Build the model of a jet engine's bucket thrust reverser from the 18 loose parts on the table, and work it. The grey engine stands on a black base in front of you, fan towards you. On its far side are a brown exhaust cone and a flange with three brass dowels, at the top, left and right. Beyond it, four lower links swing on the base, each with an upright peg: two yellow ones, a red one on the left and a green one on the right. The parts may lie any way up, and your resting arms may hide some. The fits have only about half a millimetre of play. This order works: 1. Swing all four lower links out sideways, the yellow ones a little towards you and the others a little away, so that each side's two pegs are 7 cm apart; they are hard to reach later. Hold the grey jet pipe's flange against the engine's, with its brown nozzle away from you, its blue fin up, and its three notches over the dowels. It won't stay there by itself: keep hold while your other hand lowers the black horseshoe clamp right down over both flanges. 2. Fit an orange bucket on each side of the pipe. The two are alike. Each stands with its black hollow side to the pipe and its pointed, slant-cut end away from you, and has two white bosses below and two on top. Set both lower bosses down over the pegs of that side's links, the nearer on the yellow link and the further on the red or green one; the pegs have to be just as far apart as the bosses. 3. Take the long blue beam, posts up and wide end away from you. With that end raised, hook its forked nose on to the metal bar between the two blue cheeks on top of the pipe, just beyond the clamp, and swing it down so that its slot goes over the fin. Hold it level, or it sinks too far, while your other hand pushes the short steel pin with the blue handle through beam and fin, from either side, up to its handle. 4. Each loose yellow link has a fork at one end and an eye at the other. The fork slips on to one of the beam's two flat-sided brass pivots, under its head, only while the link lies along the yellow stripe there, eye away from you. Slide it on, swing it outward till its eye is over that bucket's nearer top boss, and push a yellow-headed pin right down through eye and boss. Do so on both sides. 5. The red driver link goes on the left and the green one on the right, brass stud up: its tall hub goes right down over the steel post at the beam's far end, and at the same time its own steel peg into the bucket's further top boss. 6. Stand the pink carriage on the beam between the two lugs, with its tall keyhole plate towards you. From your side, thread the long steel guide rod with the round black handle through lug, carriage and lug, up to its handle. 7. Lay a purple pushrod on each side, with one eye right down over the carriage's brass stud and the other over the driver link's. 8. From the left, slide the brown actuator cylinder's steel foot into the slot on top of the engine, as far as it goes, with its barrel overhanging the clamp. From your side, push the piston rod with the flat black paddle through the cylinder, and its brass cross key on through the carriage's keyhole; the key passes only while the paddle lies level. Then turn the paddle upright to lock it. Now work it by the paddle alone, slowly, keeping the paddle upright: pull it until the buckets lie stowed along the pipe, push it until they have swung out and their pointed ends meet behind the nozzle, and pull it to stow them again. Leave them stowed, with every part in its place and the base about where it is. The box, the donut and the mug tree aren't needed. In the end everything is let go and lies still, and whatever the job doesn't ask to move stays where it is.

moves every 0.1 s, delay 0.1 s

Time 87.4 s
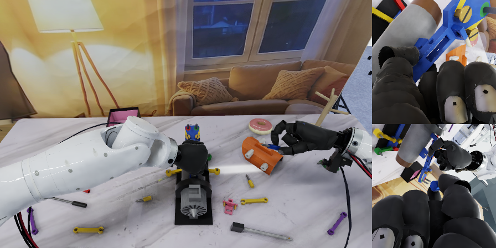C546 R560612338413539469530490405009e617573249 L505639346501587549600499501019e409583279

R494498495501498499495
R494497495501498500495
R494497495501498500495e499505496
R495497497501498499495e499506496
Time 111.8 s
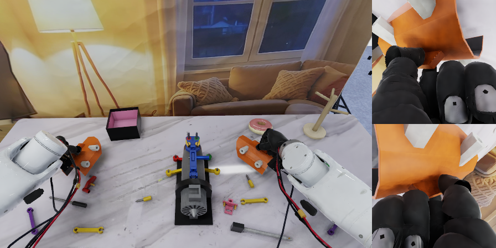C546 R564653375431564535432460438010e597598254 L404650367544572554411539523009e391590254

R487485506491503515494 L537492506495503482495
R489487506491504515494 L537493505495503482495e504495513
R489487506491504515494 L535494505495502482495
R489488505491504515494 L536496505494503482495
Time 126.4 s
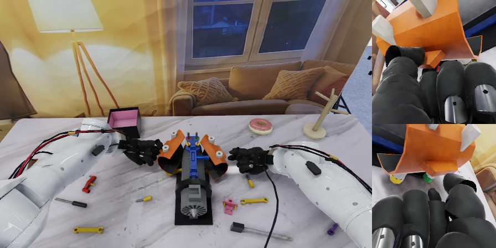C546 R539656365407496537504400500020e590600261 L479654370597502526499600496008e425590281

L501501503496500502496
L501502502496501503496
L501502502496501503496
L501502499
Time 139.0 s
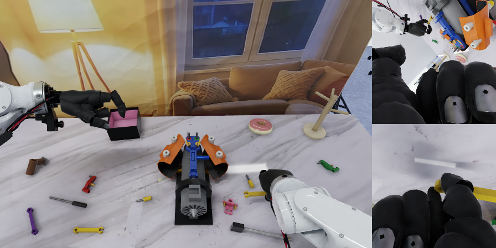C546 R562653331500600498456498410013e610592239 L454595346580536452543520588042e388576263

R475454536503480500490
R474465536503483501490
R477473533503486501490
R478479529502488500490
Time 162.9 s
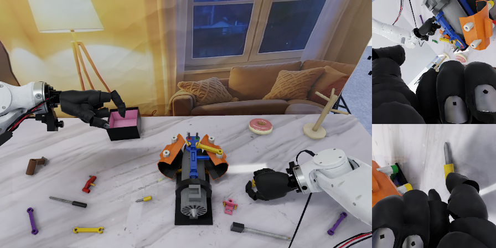C546 R559666344485579559599514506024e602590259 L454595346580536452543520588043e388576263

R500491502
R499496503
R499496503
R499496503
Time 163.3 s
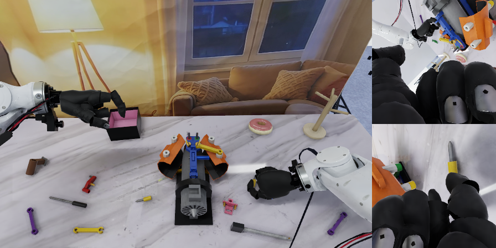C546 R559665344484579559599515507024e603589258 L454595346580536452543520588043e388576263

R499496503
R500497503
R500497502
R500498502
hold
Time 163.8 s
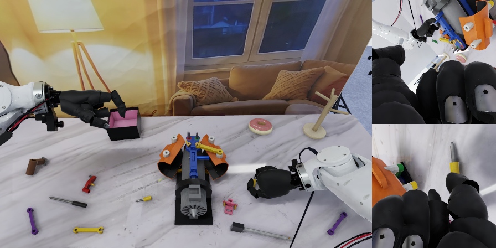C546 R559664344484578560599515507024e603589258 L454595346580536452543520588043e388576263

hold
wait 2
R500501501498504500500
R500503502495508500500
R500505502492512499500
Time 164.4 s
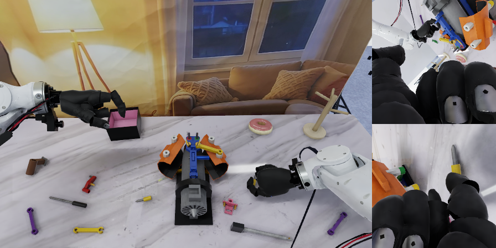C546 R559664345488580559599515500024e604589258 L454595346580536452543520588043e388576263

R501507502491514499500
R500506502490515499500
R501507502490515499500
R500506503490515499500
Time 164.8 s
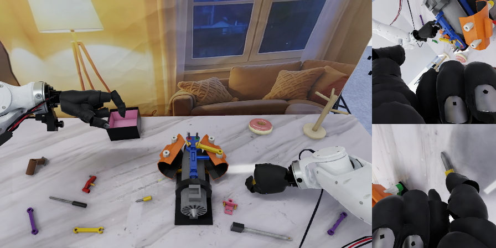C546 R560666347501588548596512476024e603590257 L454595346580536452543520588043e388576263

R499507503490515499500
R498510502493511500500
R497512500496506500500
R499511498497503500500
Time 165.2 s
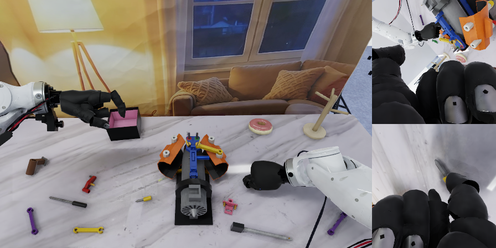C546 R560669349508592539592508461024e602592256 L454595346580536452543520588043e388576263

R500509498
R500509498
R499510498
R499507497
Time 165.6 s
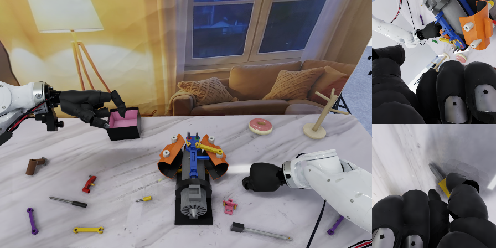C546 R560672349509592537591508459024e600593257 L454595346580536452543520588043e388576263

R499507496499500500491
R498507495500500500491
R498507495
R498505496499500500483
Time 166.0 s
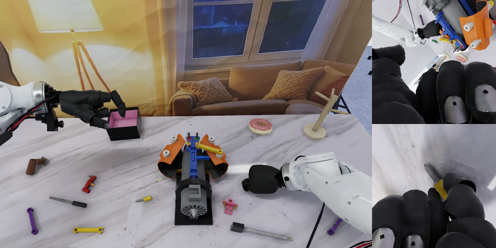C546 R559674348509592537591508459018e600594257 L454595346580536452543520588043e388576263

R499503497499500500483
R499502497499500500494
R500502498500500499494
R500503498500499499494
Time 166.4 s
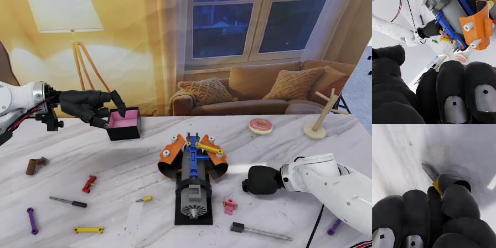C546 R559674348509592537591508458010e600594257 L454595346580536452543520588043e388576263

R500502497
R501502497
R500502498
R500502498
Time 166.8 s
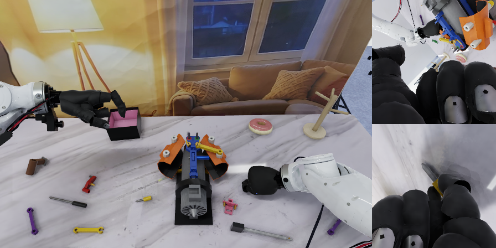C546 R559674348509592538591508459010e600594256 L454595346580536452543520588043e388576263

R500502498
R500502499
R500502499
R501502499
R501502499
R500502499
R500502499
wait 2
R501487499
R501473499
R498468503497504507494
R495471505493508512494
R496475505491510514494
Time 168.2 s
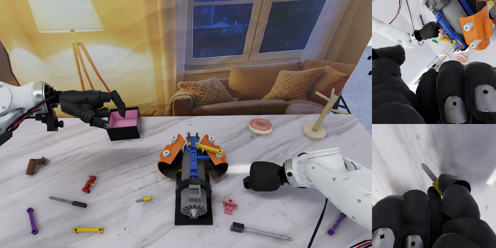C546 R558667346505595532589510455010e603592255 L454595346580536452543520588043e388576263

R497475505491510514494
R496476505492510513494
R495476506492510513494
R493475505491510514494e503496501
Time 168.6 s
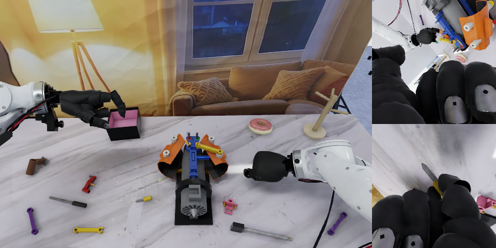C546 R556658347490598518579518441010e603592255 L454595346580536452543520588043e388576263

R493476506491510514494e504494502
R495478505491509512494
R493477505492510513494
R492477505492510514494
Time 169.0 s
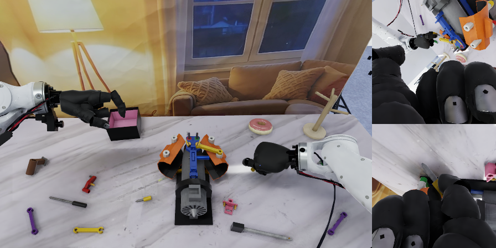C546 R553650348473596506565523428010e603592255 L454595346580536452543520588043e388576263

R490478504491509514494e505494500
R490478505491510513494e508490501
R492480505491509511494
R489480504491509513494
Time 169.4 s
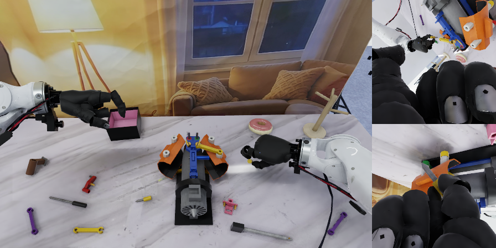C546 R549642349454589498549523416010e604591254 L454595346580536452543520588043e388576263

R488480505492509513494
R488481505491509513494
R487480505491510513494e505495498
R487481505491510513494e505495497
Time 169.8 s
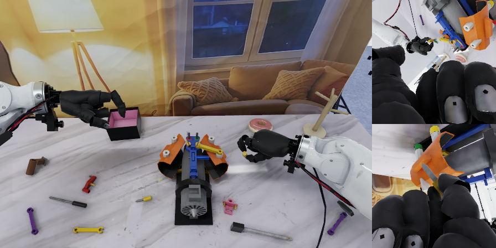C546 R544633351434575494529518406010e605591252 L454595346580536452543520588043e388576263

R486483503491508512494
R484483504491509513494
R483484504491509513494
R482485504491509514494
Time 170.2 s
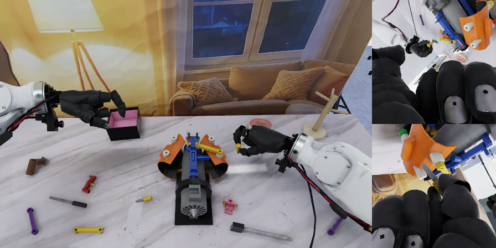C546 R538628352423563493516509402010e606591251 L454595346580536452543520588043e388576263

R481485505491510514494
R481489504493507510494
R483491504497503506494
R486492505498502504494
